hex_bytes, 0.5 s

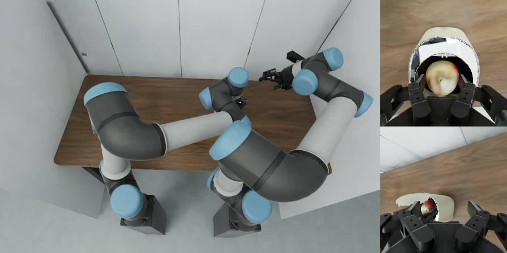R 358 740 645, -44 84 33, 87 48 -7, 85. L 204 868 617, 7 97 23, -98 1 22, 60. Camera 1010, 1 87 50, 100 -1 0

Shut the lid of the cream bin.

8008008008008008000058037FF8027EE8027F91EF
